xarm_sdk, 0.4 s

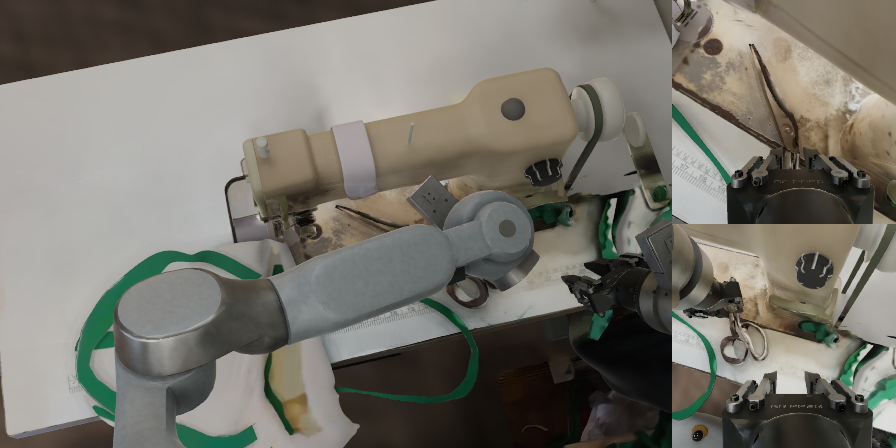R 345 -299 132, 45 14 -88, 29 -96 0, 33. L 456 -148 16, 30 3 -95, 50 -85 13, 26. Camera 123 70 1162, 33 -8 -94, -23 -97 0
right.set_servo_cartesian([344.8, -299.0, 132.4, -179.8, -27.9, 16.7])
right.set_gripper_position(274)
left.set_servo_cartesian([456.4, -148.2, 16.5, 172.1, -15.7, 32.6])
left.set_gripper_position(216)

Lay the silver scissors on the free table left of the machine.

right.set_servo_cartesian([344.7, -298.9, 132.3, -179.7, -27.9, 16.7])
right.set_gripper_position(286)
left.set_servo_cartesian([453.3, -145.7, 30.6, 172.0, -15.7, 32.6])
left.set_gripper_position(0)
